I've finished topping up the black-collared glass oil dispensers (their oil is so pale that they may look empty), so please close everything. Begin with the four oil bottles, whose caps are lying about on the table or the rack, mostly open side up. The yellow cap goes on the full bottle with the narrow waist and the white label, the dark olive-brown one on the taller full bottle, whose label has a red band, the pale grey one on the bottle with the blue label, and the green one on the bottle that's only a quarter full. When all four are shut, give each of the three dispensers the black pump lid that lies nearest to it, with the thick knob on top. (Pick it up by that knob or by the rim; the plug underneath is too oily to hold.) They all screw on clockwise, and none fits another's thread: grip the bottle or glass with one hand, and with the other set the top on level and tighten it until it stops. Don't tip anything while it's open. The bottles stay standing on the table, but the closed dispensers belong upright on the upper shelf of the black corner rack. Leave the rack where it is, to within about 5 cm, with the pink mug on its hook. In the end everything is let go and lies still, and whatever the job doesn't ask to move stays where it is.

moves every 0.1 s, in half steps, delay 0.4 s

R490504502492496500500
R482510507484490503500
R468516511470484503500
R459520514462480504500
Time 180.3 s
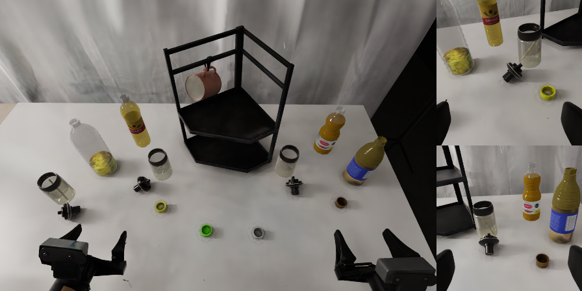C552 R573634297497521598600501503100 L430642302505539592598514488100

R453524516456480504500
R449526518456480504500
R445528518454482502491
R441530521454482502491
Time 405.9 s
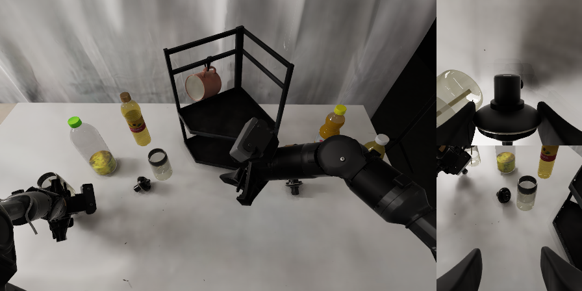C552 R501613323429563532540499592052 L382673326464588530523539411055

R453522514500476504500 L584504492545506484500
R455522514500478504500 L584494496549506484500
R454522512500478504500 L583476516543508480500
R454522512500476504500 L582464532537512480500
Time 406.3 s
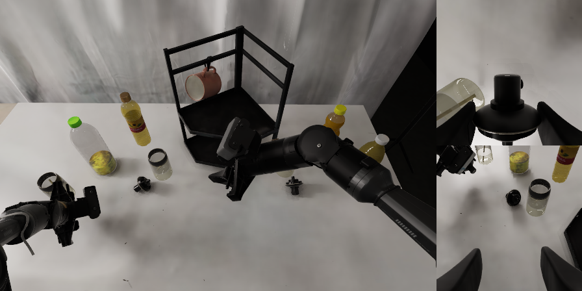C552 R494617326426563523530500596052 L392669323471586542523549416055

R454522510502476506495 L580458542533514477500
R454522510502476506495 L582456540529516475500
R454522510502478508495 L586456532529516471500
R454524510502478508500 L587458526529516469500
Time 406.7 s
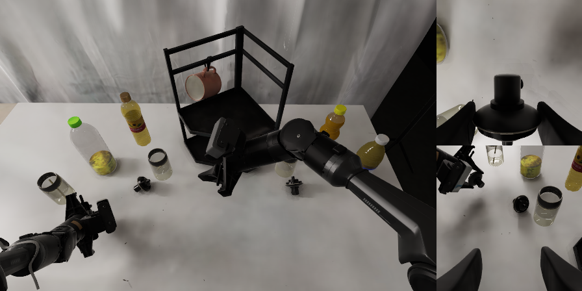C552 R487622329423562515519500598052 L406669322481577561526563427055

R456524510502478508500 L589456522526518465500
R456524510502478510500 L589452520526518465500
R456524508502478510500 L589448520524520463500
R456522508503476512500 L587448520520520463500
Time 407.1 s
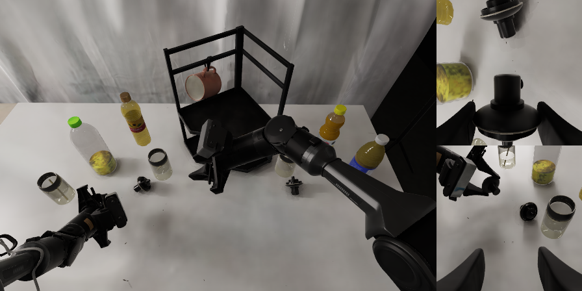C552 R480626332420560507508500600047 L418664328496569572529570435055

R468514503502482508500 L561460513515514473500
R472512501502484508500 L555462514513514475500
R472510499502488508500 L553458516513514477500
R472510499502488508500 L555456516513516475500
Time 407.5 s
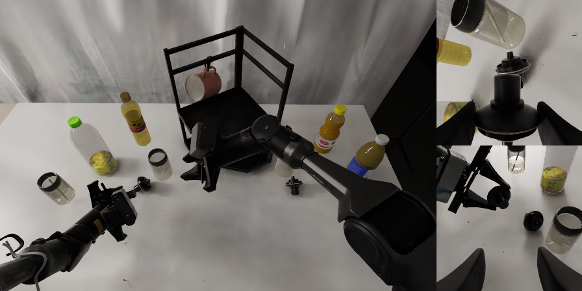C552 R473631334417556499498499600047 L432658331515559580536572440055

R480508497502490506500 L541466514509512482500
R482506495502492504500 L534470510509510484500
R484504495500494504500 L533474511507510486500
R482502495500494502500 L533474511505510486500
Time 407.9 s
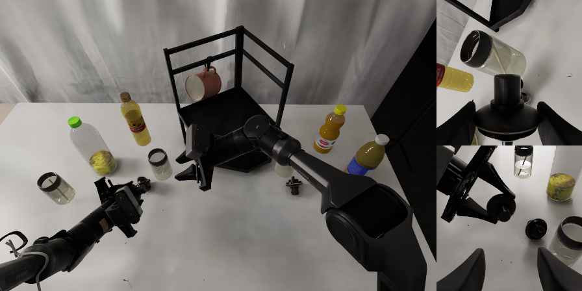C552 R469634336416553494491498600047 L441653333527552581541570441055

R484502495 L528476509505508486500
R486502495 L526478509505508488500
R488504495 L524478507505508488500
R488504497500496502500 L524478509505508488500
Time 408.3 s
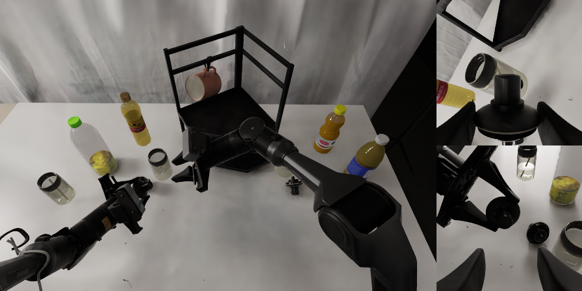C552 R466636336415552492489497599047 L446650334535547581543569442055

R488504497 L524478507505506488500
R490502498 L520482507504506492500
R492498498 L514486507504504494500
R494496498 L508488508502502494500
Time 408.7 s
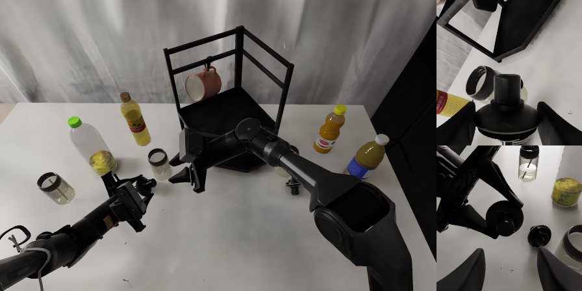C552 R464637335415552491488497599047 L449648334539544581544568441055

R494496498 L508488506502502494500
R496496498 L508488506
R496496498 L508488506
R496496500 L506490504
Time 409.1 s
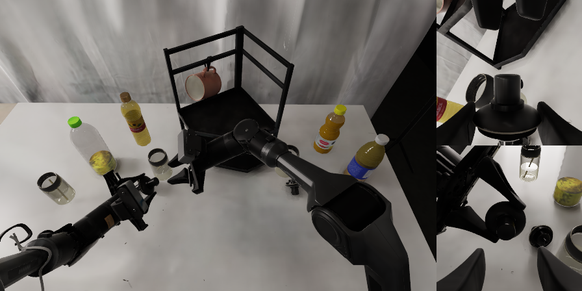C552 R464638335415552490487497599047 L450647335542543580545567441055

L504494502
hold
hold
hold
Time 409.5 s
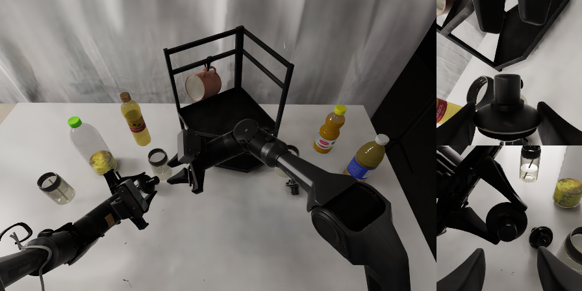C552 R463637335415552490487497599047 L451646335543542580546567441055

hold
R482508493
R467514489
R461518488498500498500
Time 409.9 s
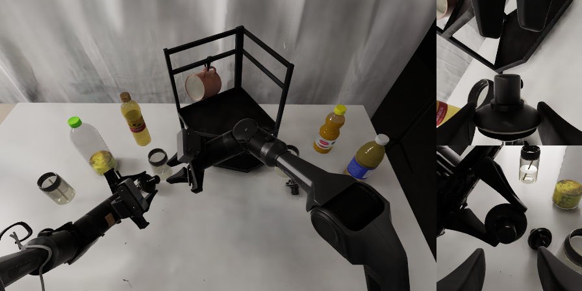C552 R463637335415551490487497599047 L452645335544541580546567441055

R468516495
R476512503
R480512507
R482512509
R484512509
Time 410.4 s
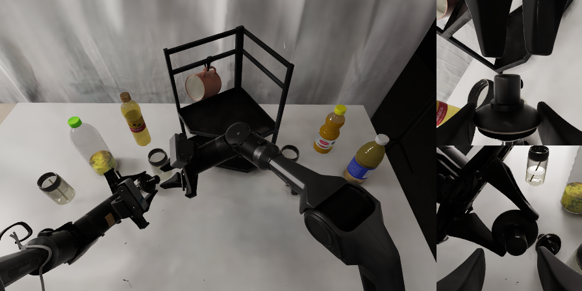C552 R458639332415551487484497599047 L452645335544541580546567441055

R484512507
R486510507
R486510507
R492506508
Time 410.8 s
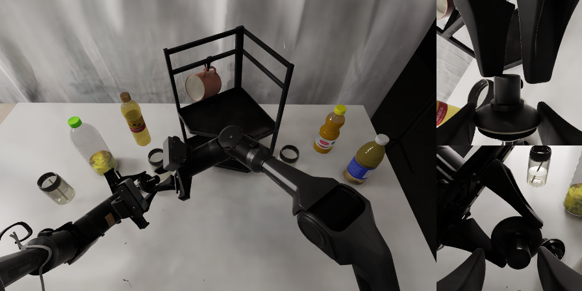C552 R455641332415551487484497599047 L452645335544541580546567441055

R496504510
R498502510500504498495
R500502510502504498495
R502502510502504498493
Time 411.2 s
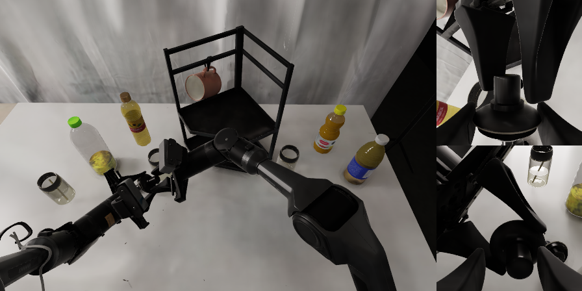C552 R452642331415551487484498599047 L452645335544541580546567441055

R502504508500504498493
R502504506500504498493
R502502506500502498493
R502502504500502498493
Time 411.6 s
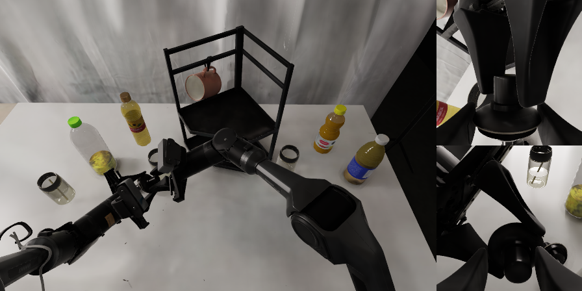C552 R452642331415551487484498599041 L452645335544541580546567441055

R500500502500500500493
R500500502500500500493
R500500500500500500493
R500500498500500500493
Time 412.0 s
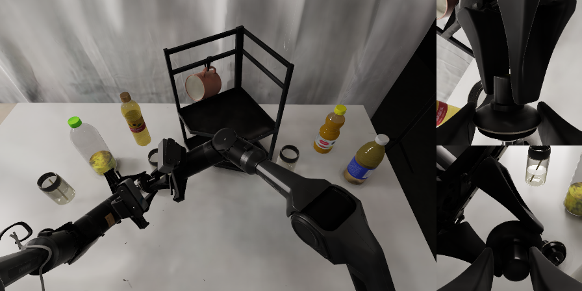C552 R452643332415552488485498599031 L452645335544541580546567441055

R500498496500498500493
R500500498500498500493
R500500496500498500495
R500498496500500500507
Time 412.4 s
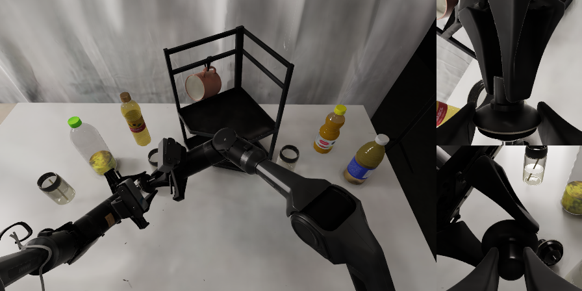C552 R452643333415552489486497599022 L452645335544541580546567441055

R500500498
hold
hold
hold
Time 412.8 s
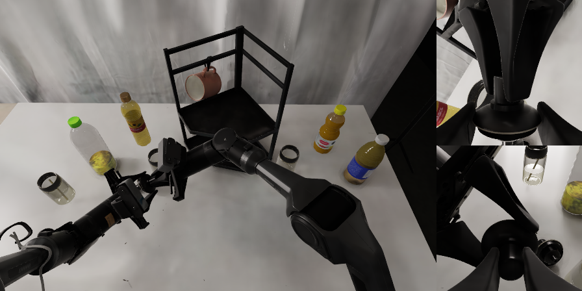C552 R452643333415552490486497599022 L452645335544541580546567441055

L500500500500500500519
L500500500500500500519
L500500500500500500511
hold
R500496500
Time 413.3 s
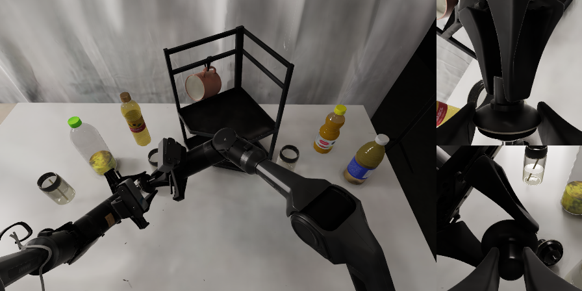C552 R452643333415552489486497599022 L452645335544541580546567441059

R500496500
R500496502 L488500493
R500494502 L473500485
R500494502 L457504472500498500500
R500496502 L450508458498498500500
R514492495508496496500 L442512463494492496500
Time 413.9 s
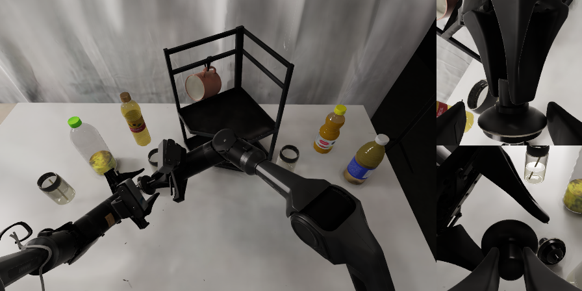C552 R452644332416553489486498599022 L451645335544541580546567441073

R530488489514492491500 L441518471488488491500
R549480480523488483500 L439524485483482485500
R563476471529484479500 L438528493481478481500
R575474469533482475500 L436532499481476479500
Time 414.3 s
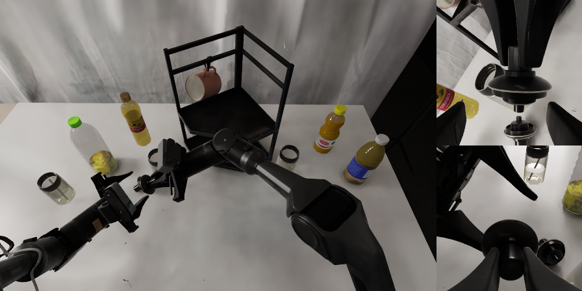C552 R452643332416553489486498599022 L443645333541540582548566443073

R579476468533482475500 L432528503481474479500
R581478470535482474500 L432526501483474479506
R581480470533482475500 L432524497485476479506
R579480470533482473500 L432526495485476479507
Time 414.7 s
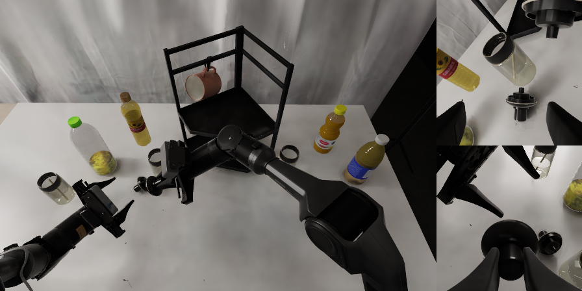C552 R459639328421561491479487597022 L432649331535544583560557444073

R579478470533484473500 L432524493487476479500
R579478470533484475500 L432522491487474479505
R579478468533484475500 L431522489489474476500
R577480469533482475500 L431520485491472476505
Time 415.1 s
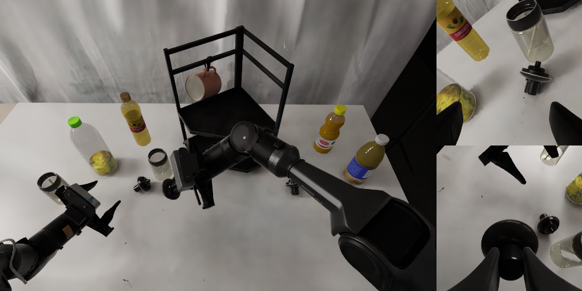C552 R471633323430572497467472590022 L419653331527547584575545451080

R577480469533482475500 L433520483491472476500
R577480469535482474500 L433518481493472478500
R577480469535482474500 L433516481495472478500
R577480469535484474500 L433516483499472478500
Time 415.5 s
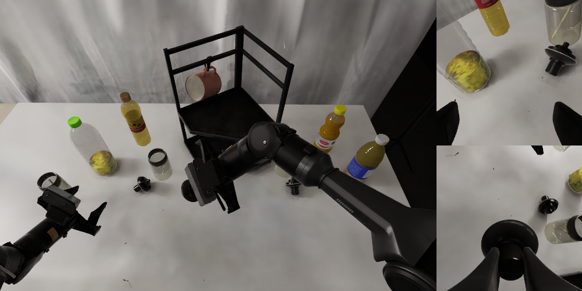C552 R484627319440580506456461580022 L407656330519550585587532461086

R575480471533484475500 L433516485501472480500
R575480471533484475500 L431518487505474480500
R577478473533484475500 L427516489507472480500
R573480475531484475500 L434516497509474482500
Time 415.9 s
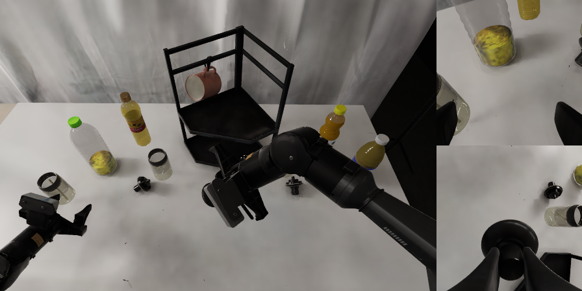C552 R496622313449585517443452567022 L394659328511551586595519477088

R563484479527486479500 L444514502509476486500
R553488484523490481500 L454512504508480490500
R534496491513494487500 L470508503506488494500
R528498493512494489500 L480508509504494498500
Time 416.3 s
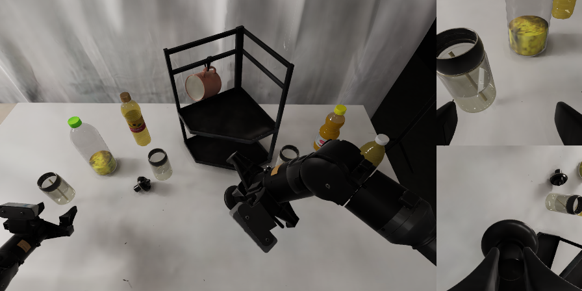C552 R508617307458586529431449552022 L383662326503548588599508493088

R526500495510494490500 L489508515502496498500
R526498493510494490500 L493508516
R524498495510496490500 L497508516
R520500495510496492500 L499508516500500500500
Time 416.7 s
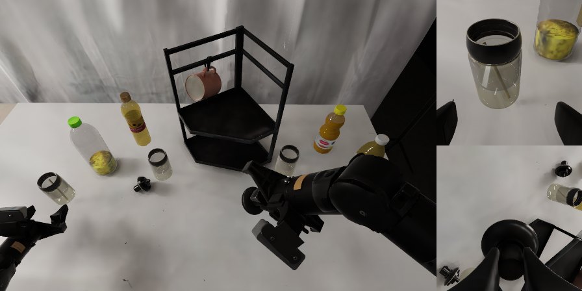C552 R516613304462585537425448541022 L375664326496544590600502503088

R520502497508496492500 L499508514
R518500497508496492500 L497508514500498500500
R518500497508496492500 L497508514
R514502499504498494500 L500506510
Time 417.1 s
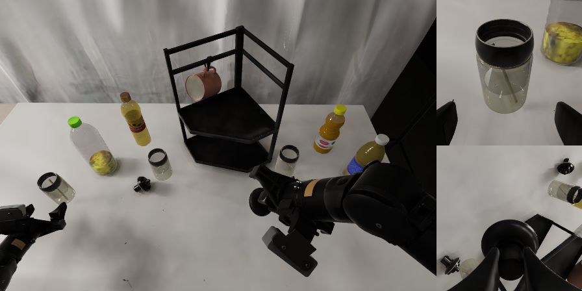C552 R519612303464584541422449536022 L373665329495544590600500506088

R508504502502500494500 L502504504
R504506504 L504504502
R504506504 L504504500
R502506504 L504504500
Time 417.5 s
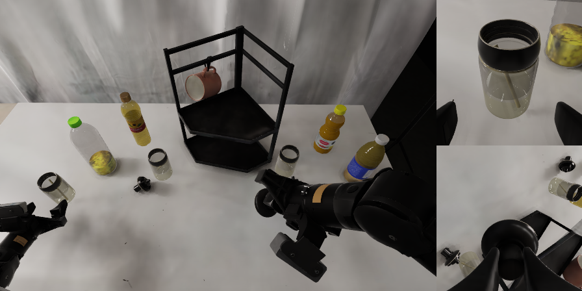C552 R522611302465583544420449533022 L372666331494543590600499507088

R502506504 L504502500
R502506502 L504502500
R500504502
R500504502
